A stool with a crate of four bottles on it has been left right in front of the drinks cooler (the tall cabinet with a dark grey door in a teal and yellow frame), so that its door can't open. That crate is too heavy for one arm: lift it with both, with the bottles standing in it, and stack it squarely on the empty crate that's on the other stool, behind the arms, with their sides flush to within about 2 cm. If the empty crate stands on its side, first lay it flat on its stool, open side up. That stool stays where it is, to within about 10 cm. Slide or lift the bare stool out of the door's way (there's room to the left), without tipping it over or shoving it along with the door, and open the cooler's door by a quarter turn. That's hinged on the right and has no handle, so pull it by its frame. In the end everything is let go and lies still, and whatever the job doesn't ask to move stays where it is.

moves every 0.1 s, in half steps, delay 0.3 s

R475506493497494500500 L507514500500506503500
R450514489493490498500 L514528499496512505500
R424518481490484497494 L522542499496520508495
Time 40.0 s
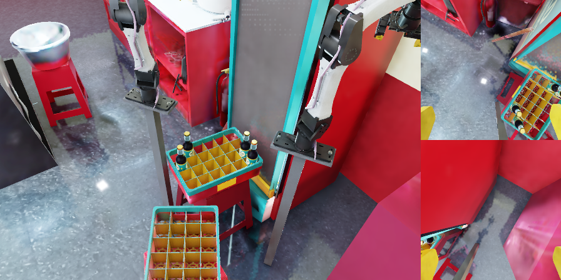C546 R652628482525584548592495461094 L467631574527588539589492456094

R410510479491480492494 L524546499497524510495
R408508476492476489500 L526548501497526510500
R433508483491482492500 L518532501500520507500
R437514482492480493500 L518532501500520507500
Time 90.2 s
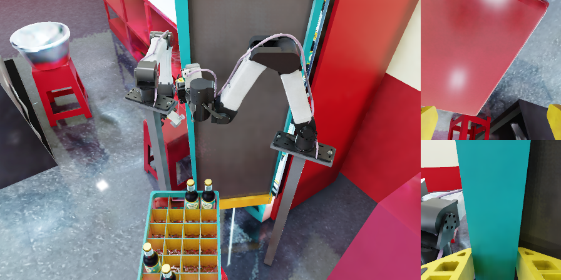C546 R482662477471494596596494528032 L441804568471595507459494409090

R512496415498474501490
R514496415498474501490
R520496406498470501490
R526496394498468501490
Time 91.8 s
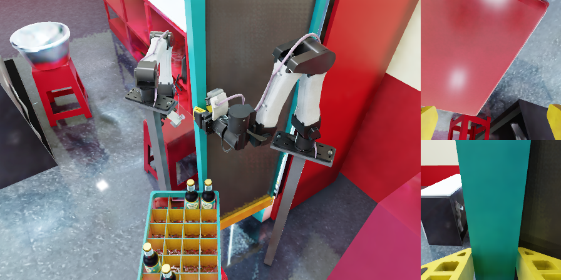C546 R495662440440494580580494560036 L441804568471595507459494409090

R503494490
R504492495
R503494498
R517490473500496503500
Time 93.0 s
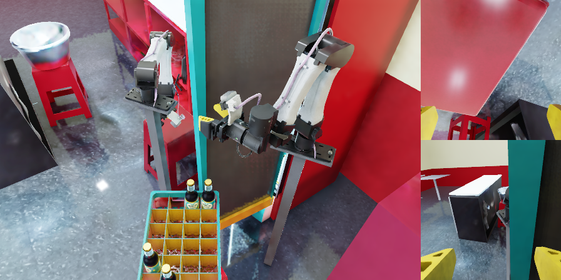C546 R502651421423493564564501577064 L441804568471595507459494409090

R499516508508506491500
R499512508505506494500
R499508506505504496500
R501506504
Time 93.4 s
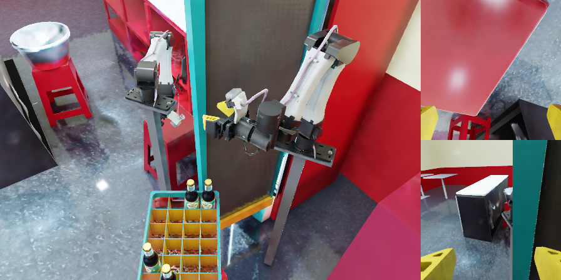C546 R504650419421494562562498579064 L441804568471595507459494409090

R501502504
R501498504
R501498504
hold
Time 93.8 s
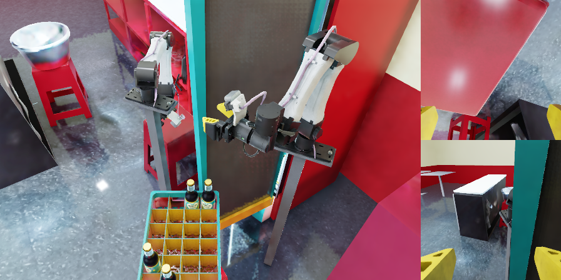C546 R504652419422494562563494578064 L441804568471595507459494409090

hold
hold
hold
hold
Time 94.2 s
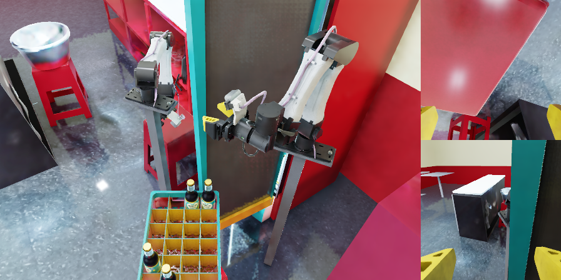C546 R504651420423494563563495577064 L441804568471595507459494409090

hold
hold
hold
hold
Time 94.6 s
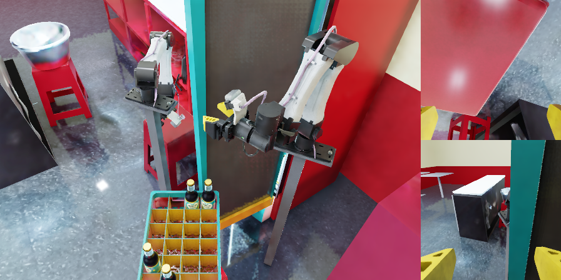C546 R504651420423494563563495577064 L441804568471595507459494409090

hold
hold
hold
hold
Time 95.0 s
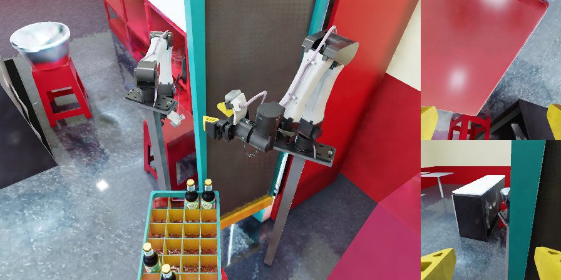C546 R504651420423494563563495577064 L441804568471595507459494409090

hold
hold
hold
hold
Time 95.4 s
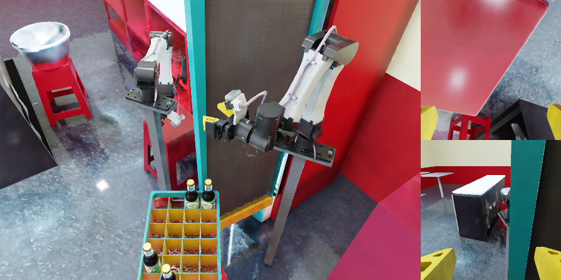C546 R504651420423494563563495577064 L441804568471595507459494409090

done
